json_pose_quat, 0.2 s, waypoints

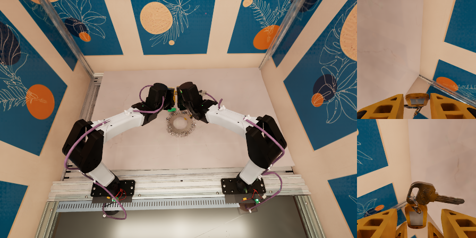R 412 -15 187, 79 34 -51, -54 -2 -84, 40. L 413 18 188, 78 -41 -47, 52 2 85, 21. Camera -114 -10 849, 50 0 -87, -2 -100 -1
{"right": {"position": [0.412, -0.015, 0.187], "rotation": [0.439, -0.676, 0.546, -0.230], "gripper": 0.040}, "left": {"position": [0.413, 0.018, 0.188], "rotation": [0.472, 0.669, 0.536, 0.206], "gripper": 0.021}}

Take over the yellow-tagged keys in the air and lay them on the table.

{"right": {"position": [0.412, -0.017, 0.187], "rotation": [0.439, -0.677, 0.544, -0.230]}, "left": {"position": [0.410, 0.016, 0.187], "rotation": [0.470, 0.671, 0.535, 0.206], "gripper": 0.008}}
